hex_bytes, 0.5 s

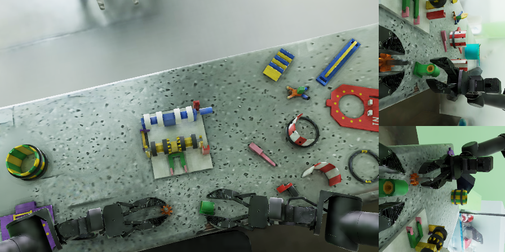R 54 972 92, -96 26 14, 14 0 99, 45. L -75 984 82, 94 25 22, 23 0 -97, 26. Camera 1018, 0 95 31, 100 0 0

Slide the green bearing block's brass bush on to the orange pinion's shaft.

7F47FE7FD80280280AFFF800800800800800800BDB
